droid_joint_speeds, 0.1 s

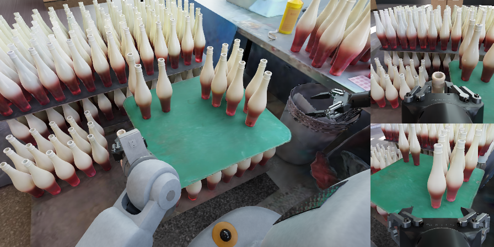R joints -144 49 112 123 58 -30 -47, 304 -444 207, 75 32 -58, 39 -92 0, 102. L joints 16 -30 24 -133 -101 23 -70, 540 176 216, 89 -5 -46, -6 -100 0, 28. Camera 107 237 705, 56 -38 -74, -56 -83 0

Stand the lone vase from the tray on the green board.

[0.00, 0.00, 0.00, 0.00, 0.00, 0.00, 0.00, 0.00, -0.51, -0.29, -0.21, 0.02, -0.74, 0.37, -0.48, 1.00]
